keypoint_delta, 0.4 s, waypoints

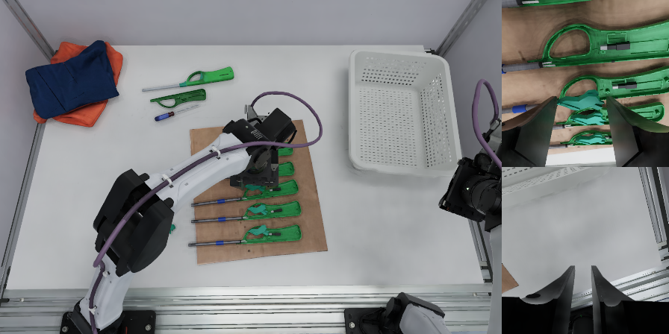R 407 685 221, 19 87 45, 92 0 -39, 20. L 20 827 307, 5 97 23, 100 -4 -5, 51. Camera 870, 1 92 39, 100 -1 0

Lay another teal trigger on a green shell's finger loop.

R500500500504501498496500501 L499514501492498503517500503
